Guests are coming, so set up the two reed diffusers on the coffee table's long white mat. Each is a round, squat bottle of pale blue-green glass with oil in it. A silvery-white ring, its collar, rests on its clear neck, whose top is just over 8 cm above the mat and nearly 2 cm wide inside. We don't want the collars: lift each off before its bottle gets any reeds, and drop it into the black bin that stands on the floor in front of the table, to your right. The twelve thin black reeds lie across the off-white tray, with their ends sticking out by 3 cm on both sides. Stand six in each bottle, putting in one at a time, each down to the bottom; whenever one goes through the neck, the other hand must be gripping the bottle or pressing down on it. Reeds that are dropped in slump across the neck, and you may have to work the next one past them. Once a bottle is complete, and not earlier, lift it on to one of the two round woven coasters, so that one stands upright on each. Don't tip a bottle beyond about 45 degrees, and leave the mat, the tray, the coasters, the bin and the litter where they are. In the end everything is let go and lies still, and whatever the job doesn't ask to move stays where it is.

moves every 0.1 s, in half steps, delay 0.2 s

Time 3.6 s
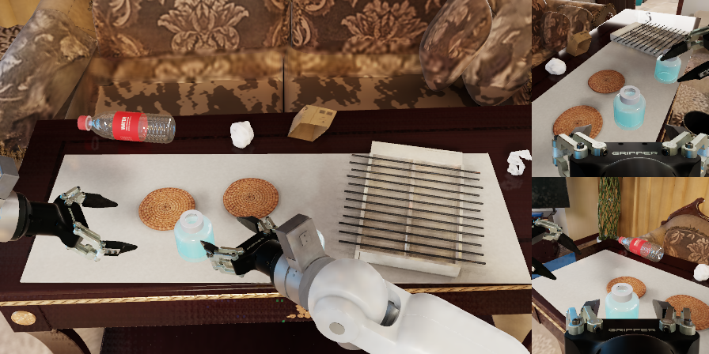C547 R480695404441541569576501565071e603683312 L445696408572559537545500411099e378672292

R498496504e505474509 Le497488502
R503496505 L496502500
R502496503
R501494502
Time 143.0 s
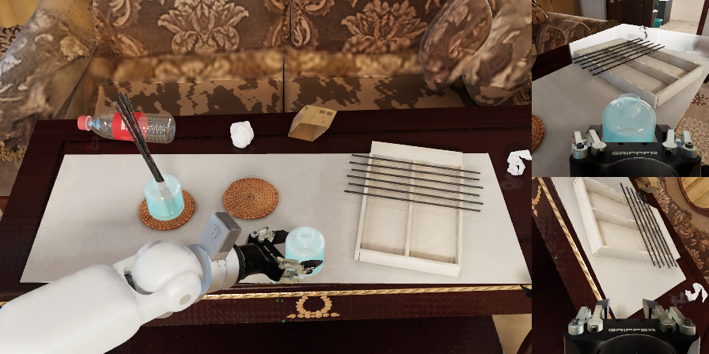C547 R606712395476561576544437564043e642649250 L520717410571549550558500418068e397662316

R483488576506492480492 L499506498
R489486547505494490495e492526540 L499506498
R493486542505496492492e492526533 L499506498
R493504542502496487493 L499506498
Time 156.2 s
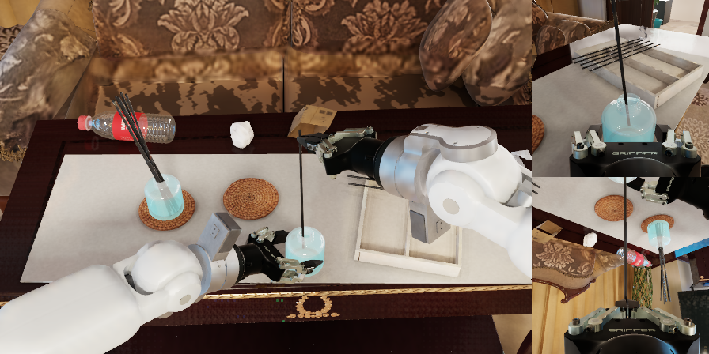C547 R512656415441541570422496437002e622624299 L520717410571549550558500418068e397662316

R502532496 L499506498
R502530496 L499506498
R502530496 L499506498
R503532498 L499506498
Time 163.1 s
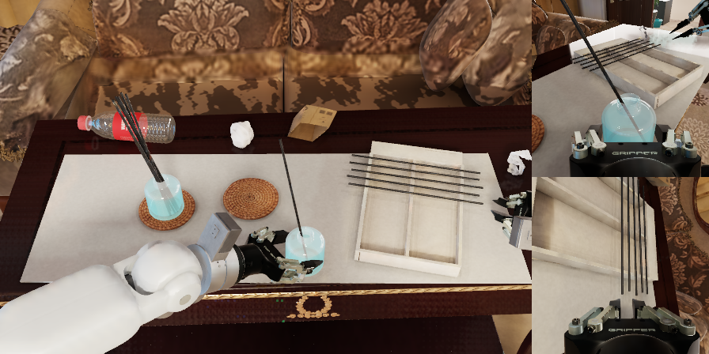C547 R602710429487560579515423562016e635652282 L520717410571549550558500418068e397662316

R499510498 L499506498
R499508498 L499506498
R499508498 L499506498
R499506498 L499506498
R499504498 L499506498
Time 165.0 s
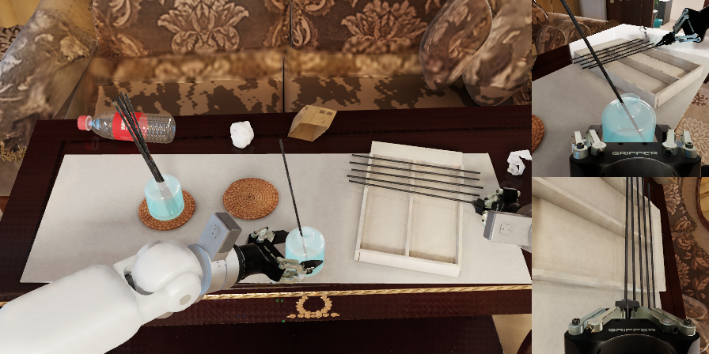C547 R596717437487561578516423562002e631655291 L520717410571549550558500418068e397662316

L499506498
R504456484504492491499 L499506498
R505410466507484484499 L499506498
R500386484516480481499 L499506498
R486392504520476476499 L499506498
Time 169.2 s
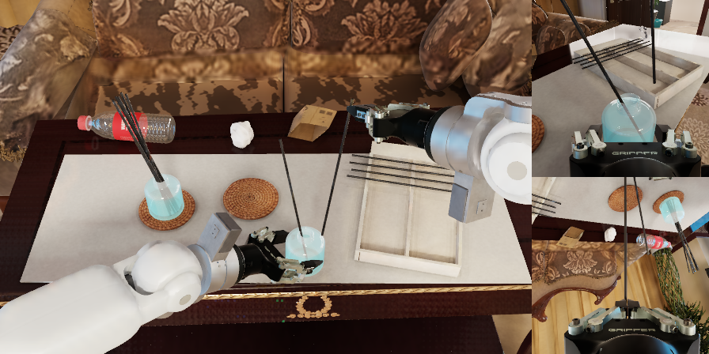C547 R528643418449541576414479453002e627635296 L520717410571549550558500418068e397662316

R457486491509488488499e485464509 L499506498
R476486496506494494499e490462499 L499506498
R482484497506494494499 L499506498
R484490496506494491499 L499506498
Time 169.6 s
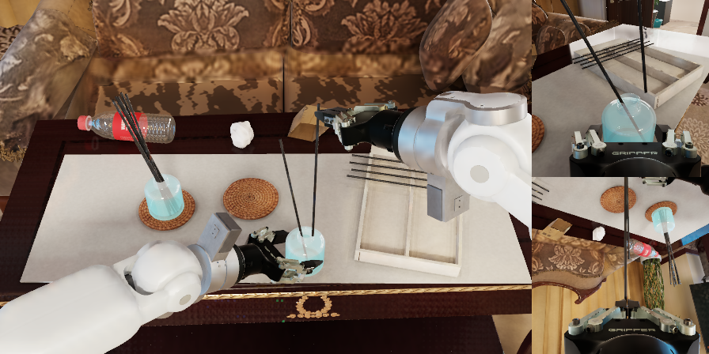C547 R517643416445542572418490444002e623632300 L520717410571549550558500418068e397662316

R481488495506494491499 L499506498
R482488494506496494499e492468498 L499506498
R484488496504496495499e491464496 L499506498
R485488495504496495499 L499506498
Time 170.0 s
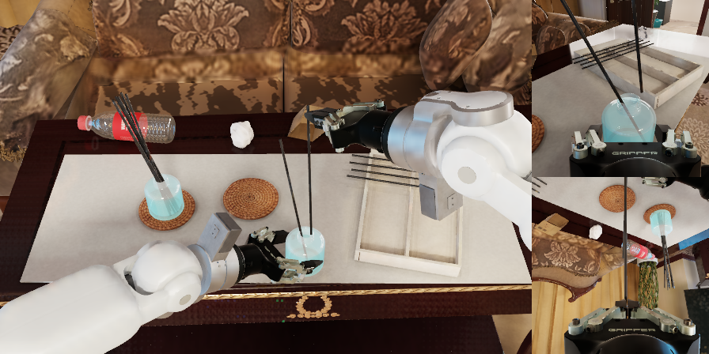C547 R514643415444542571420496440002e622629301 L520717410571549550558500418068e397662316

R486486497504496495499 L499506498
R486486497506496494499 L499506498
R492486498e493476497 L499506498
R497488499e496478493 L499506498
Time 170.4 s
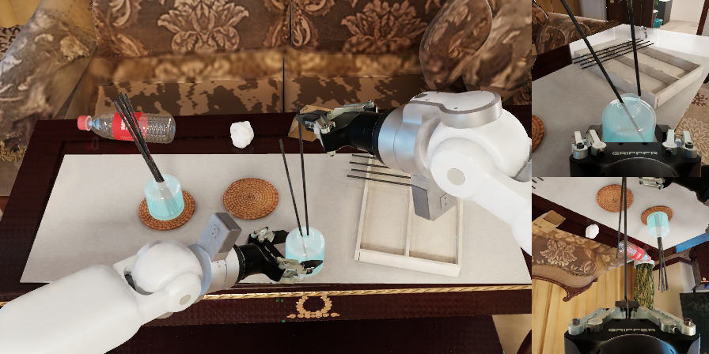C547 R511644414443543570422499438002e621625301 L520717410571549550558500418068e397662316

R500488500 L499506498
R499488498 L499506498
R499486498 L499506498
R497486499 L499506498
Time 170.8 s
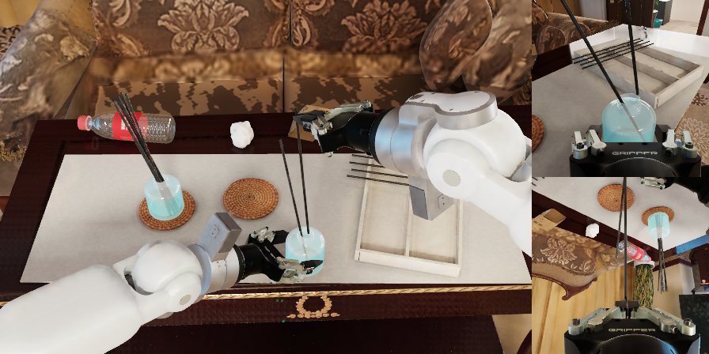C547 R510644414444543570422500437002e620623301 L520717410571549550558500418068e397662316

R498490501 L499506498
R500494500 L499506498
R503496501 L499506498
L499506498
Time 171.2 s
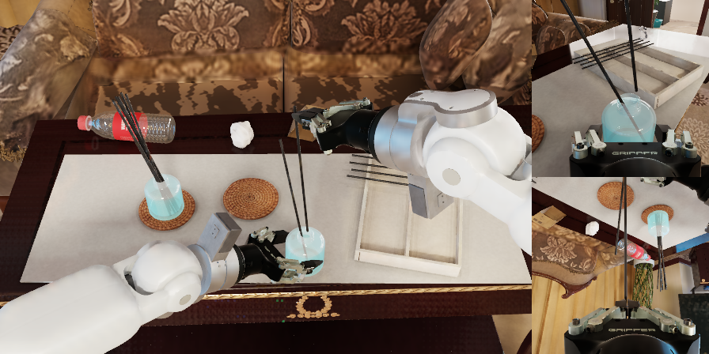C547 R510642414443543571422501437002e620622301 L520717410571549550558500418068e397662316

L499506498
L499506498
R498502504 L499506498
R495506508 L499506498
R492512507 L499506498
R494518506 L499506498
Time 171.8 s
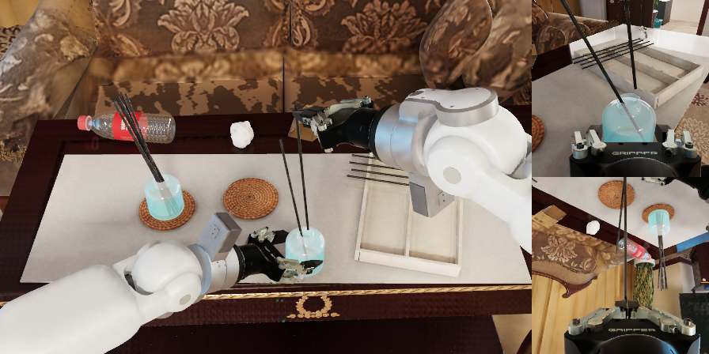C547 R510642414444542571422501437002e620622301 L520717410571549550558500418068e397662316

R498524504e498490497 L499506498
R498530501e500490496 L499506498
R501520497 L499506498
R498512497 L499506498
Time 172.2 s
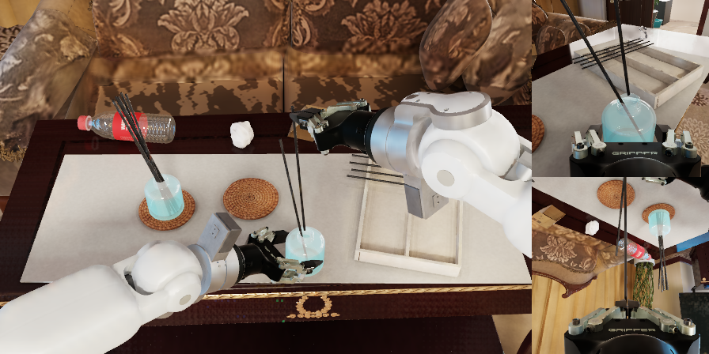C547 R509644415444542571422501437002e619621301 L520717410571549550558500418068e397662316

R501514497 L499506498
R501518497 L499506498
R501524497 L499506498
R501528497 L499506498
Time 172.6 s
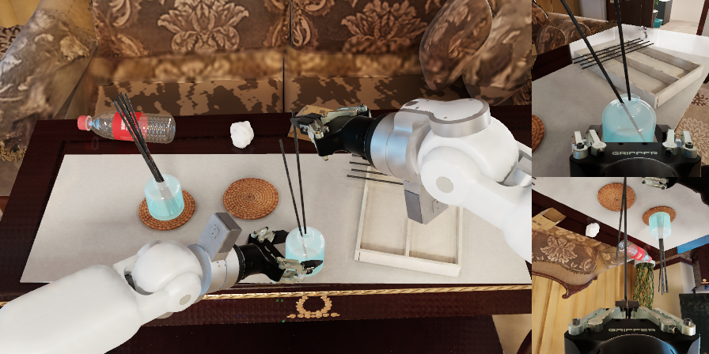C547 R509646415444542571422501437002e619621301 L520717410571549550558500418068e397662316

R501532497e501498497 L499506498
R502532499e501496497 L499506498
R499522498 L499506498
R496512498 L499506498
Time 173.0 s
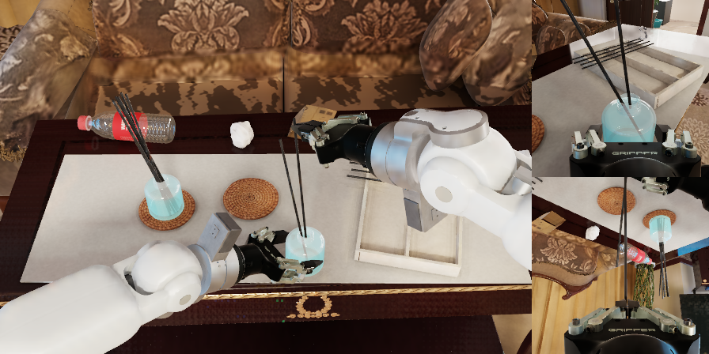C547 R510650415444542571422501438002e620621300 L520717410571549550558500418068e397662316

R498514497 L499506498
R500520496 L499506498
R501524497 L499506498
R501528497 L499506498
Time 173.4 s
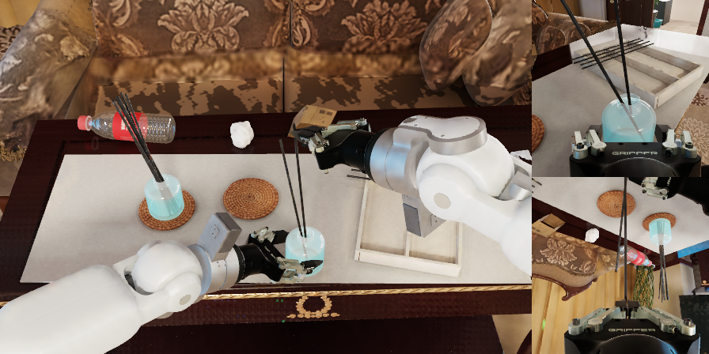C547 R510651414443542571422501437002e620621300 L520717410571549550558500418068e397662316

R501532497 L499506498
R502532499 L499506498
R502532499 L499506498
R501530497 L499506498
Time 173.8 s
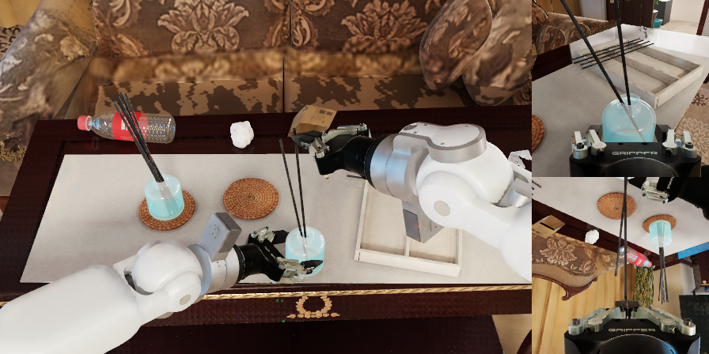C547 R510654414443542571422502437002e620622300 L520717410571549550558500418068e397662316

R501530497 L499506498
R501530497 L499506498
R502532496 L499506498
R502532496 L499506498
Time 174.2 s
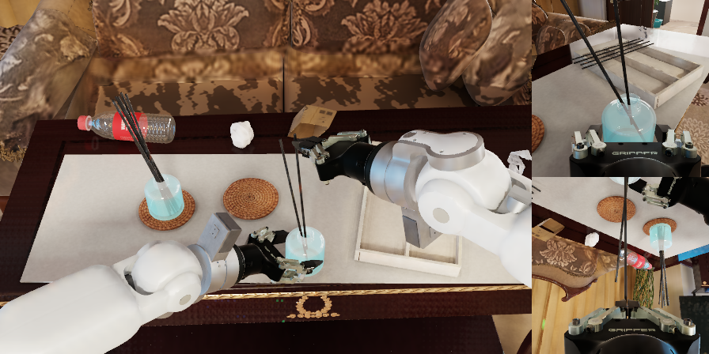C547 R510656414443542571422502437002e621623300 L520717410571549550558500418068e397662316

R501532497 L499506498
R501530497 L499506498
R501530497 L499506498
R501530497 L499506498
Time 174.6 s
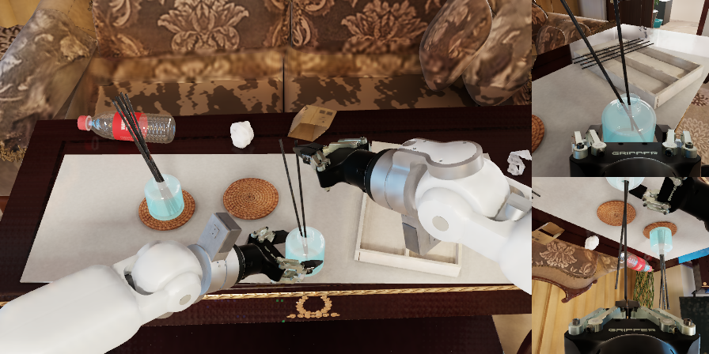C547 R510659414443542571422501437002e621624300 L520717410571549550558500418068e397662316

R501526497 L499506498
R501520497 L499506498
R502516499 L499506498
R499516498 L499506498
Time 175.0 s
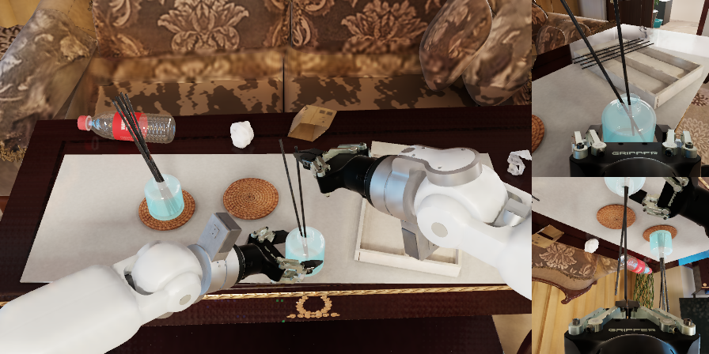C547 R510661413443542571422501437002e621624300 L520717410571549550558500418068e397662316

R499516498 L499506498
R499510498 L499506498
R500506500 L499506498
L499506498
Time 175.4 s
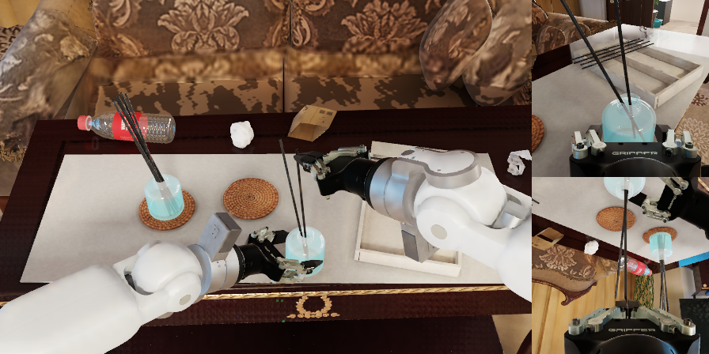C547 R510663413444542571422501437002e621625300 L520717410571549550558500418068e396662316

L499506498
L499506498
L499506498
R500500500501500502515 L499506498
R500500500501500502515 L499506498
R502502499500500500511 L499506498
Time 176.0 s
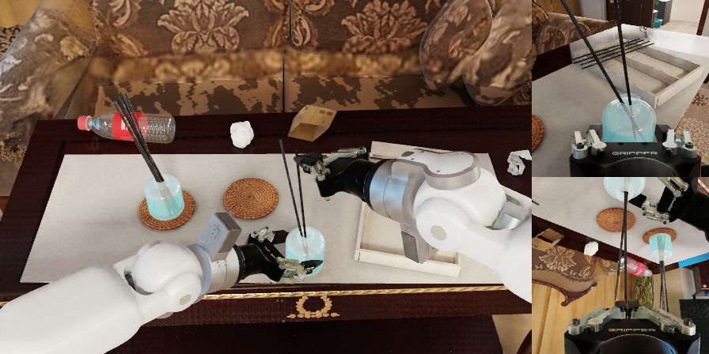C547 R510663413443542571422501437004e621625300 L520717410571549550558500418068e396662316

L499506498
L499506498
L499506498
L499506498
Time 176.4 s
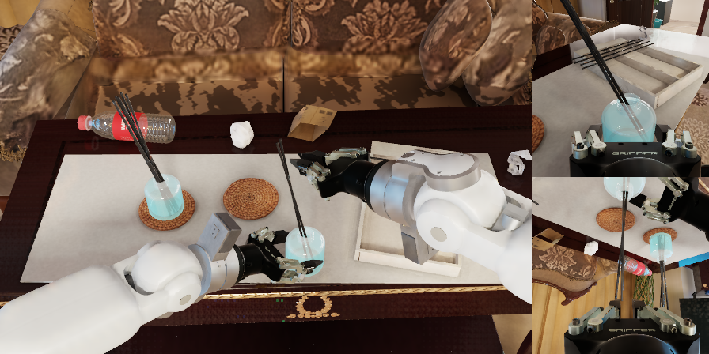C547 R510664413443542571422501437016e622625300 L520717410571549550558500418068e396662316

R517484482499502503500 L499506498
R533468466 L499506498
R548468478494512513500 L499506498
R552480494490520522500 L499506498
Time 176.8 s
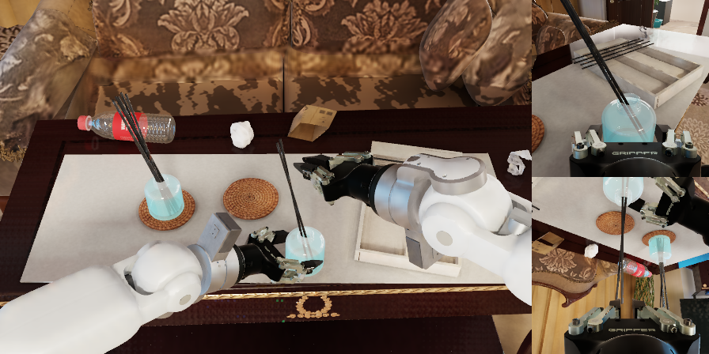C547 R513664411444543571422500438016e624626298 L520717410571549550558500418068e396662316

R554504504490522525500 L499506498
R552518508486524527500 L499506498
R551530511483524527500 L499506498
R552524513485524525500 L499506498
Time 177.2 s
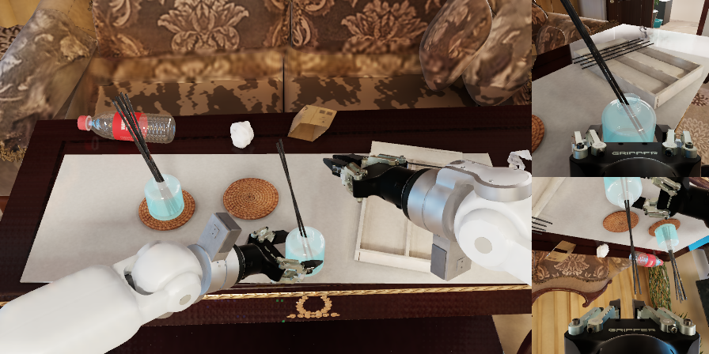C547 R524661410448539576415482450016e629629290 L520717410571549550558500418068e396662316

R554526512485524525500 L499506498
R551526511485524525500e514534484 L499506498
R552528513483524527500e512534486 L499506498
R552526513484524528500 L499506498
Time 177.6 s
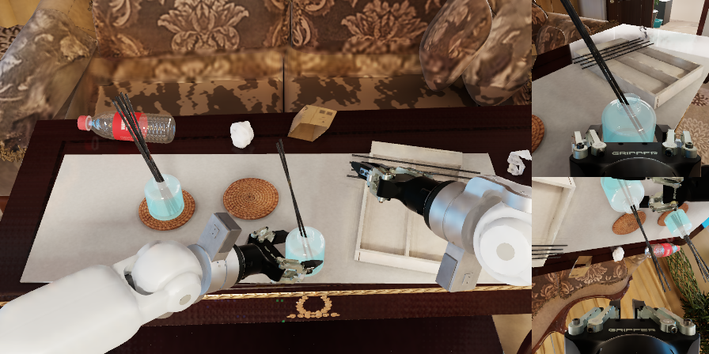C547 R536667413454539580413461469016e632634286 L520717410571549550558500418068e396662316

R557526517485526525500 L499506498
R557530517485526525500 L499506498
R556530515483526527500 L499506498
R559534516483526527500 L499506498
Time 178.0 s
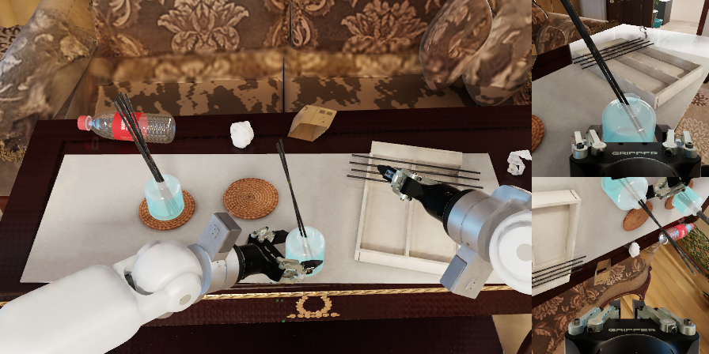C547 R546672416461540583419442490016e635639283 L520717410571549550558500418068e396662316

R558532518485524525500 L499506498
R560538517485524525500 L499506498
R561538519485526525500 L499506498
R561540519485526525500 L499506498
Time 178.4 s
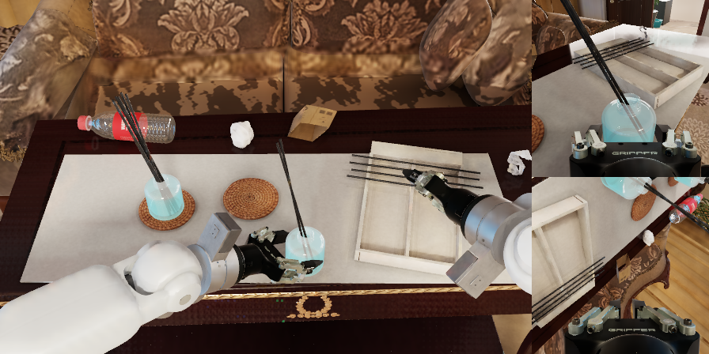C547 R558679419468543585432427511016e636642282 L520717410571549550558500418068e396662316

R561540519485526525500e502524499 L499506498
R562540521485526525500e502524499 L499506498
R559542520485524525500 L499506498
R559542520485524525500 L499506498
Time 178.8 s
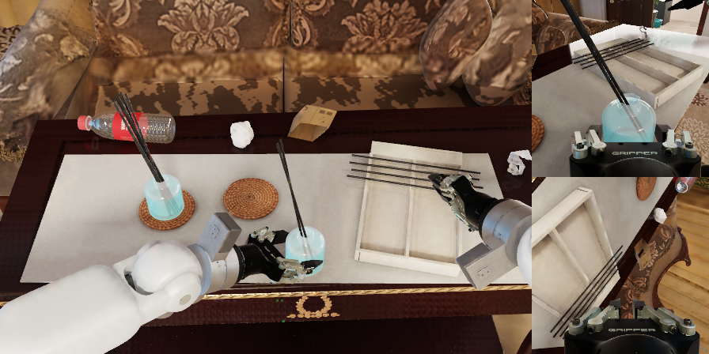C547 R570687422475546585451418530016e636645281 L520717410571549550558500418068e396662316

R557542521485524525500 L499506498
R556542522487524524500 L499506498
R558542523487524524500 L499506498
R557544521486524523500 L499506498
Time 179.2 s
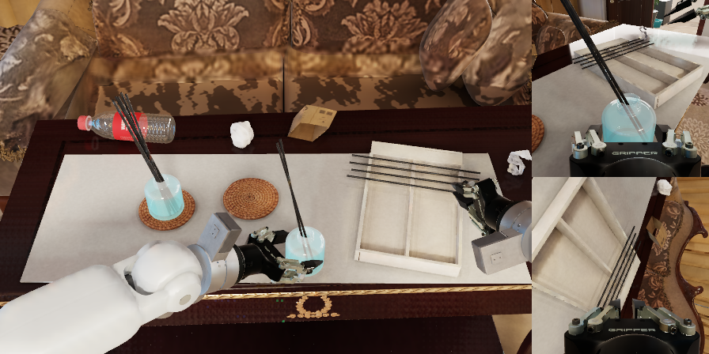C547 R581696426480552583474415546016e636648282 L520717410571549550558500418068e396662316

R537524515492514514500 L499506498
R528522511493512511500 L499506498
R532526514490514515500 L499506498
R536528513490514515500 L499506498
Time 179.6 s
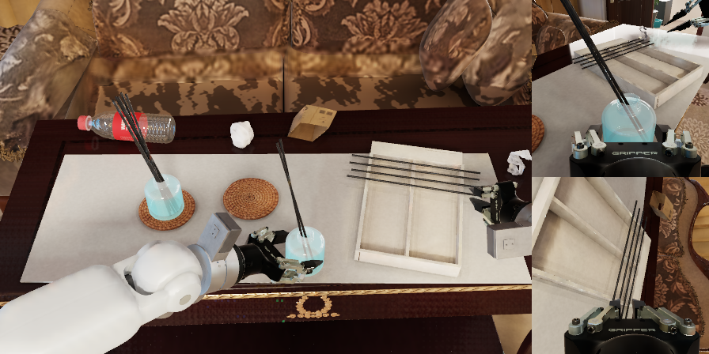C547 R590703429484556581492417555016e635649284 L520717410571549550558500418068e396662316

R524514509495508508500e498516504 L499506498
R518512506497508507500e499516503 L499506498
R514514508496508509500 L499506498
R516516507495508508500 L499506498
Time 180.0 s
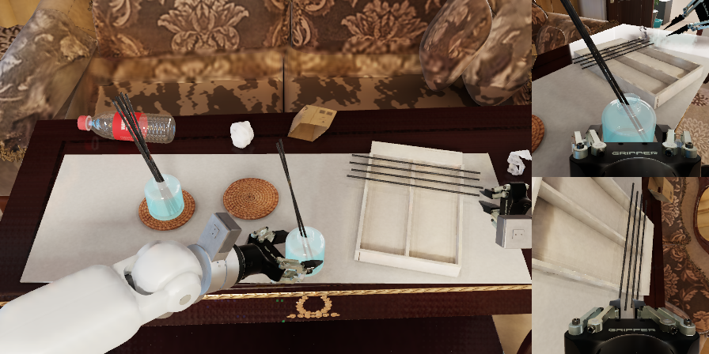C547 R596707431486559580503420560016e634651285 L520717410571549550558500418068e396662316

R515510505497506507500 L499506498
R512510504497504507500 L499506498
R512510504497504507500 L499506498
R510510505496506505500 L499506498
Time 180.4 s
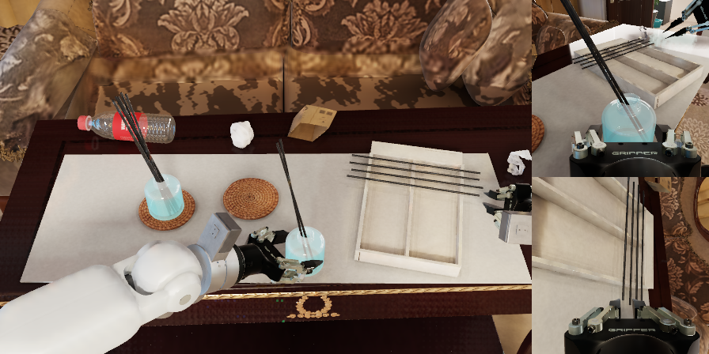C547 R599709432486560579510422561016e634653286 L520717410571549550558500418068e396662316

R510510505496506505500 L499506498
R505506504 L499506498
R503502501 L499506498
L499506498
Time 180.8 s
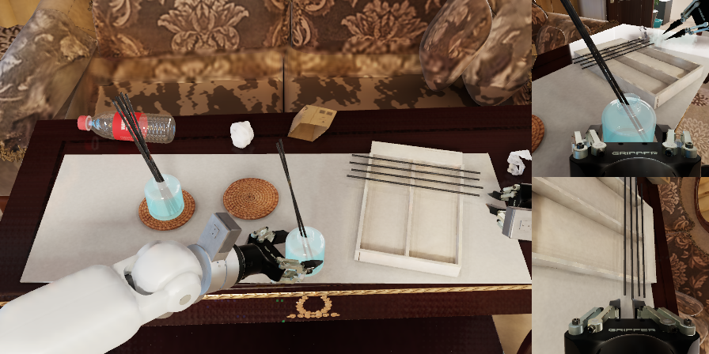C547 R601711433487561578515423563016e633653287 L520717410571549550558500418068e396662316

L499506498
L499506498
L499506498
L499506498
L499506498
L499506498
L499506498
R491514520 L499506498
R479528539 L499506498
R476530541 L499506498
R486526532 L499506498
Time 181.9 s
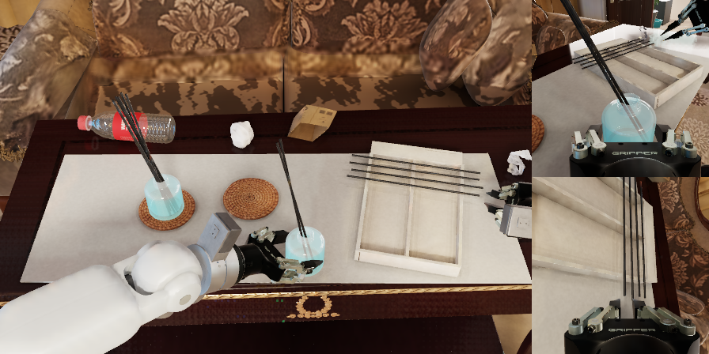C547 R600713436487561578515424563016e632654289 L520717410571549550558500418068e396662316

R496516521 L499506498
R498512513 L499506498
R501504506500500500485 L499506498
R501502502500500500485 L499506498
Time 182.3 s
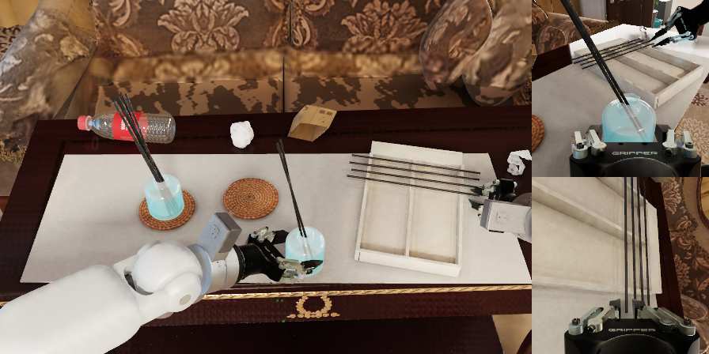C547 R596717441487561578515424563016e628656296 L520717410571549550558500418068e396662316

R503500501500500500493 L499506498
L499506498
L499506498
L499506498
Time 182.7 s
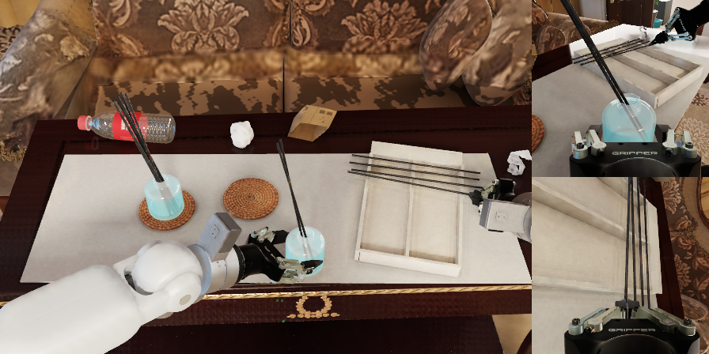C547 R596717442487562578515424563003e628656296 L520717410571549550558500418068e396662316

R502456485505492492499 L499506498
R504412467510486485499 L499506498
R500390481518480480499 L499506498
R486398497520476479499 L499506498
R482418501518476475499 L499506498
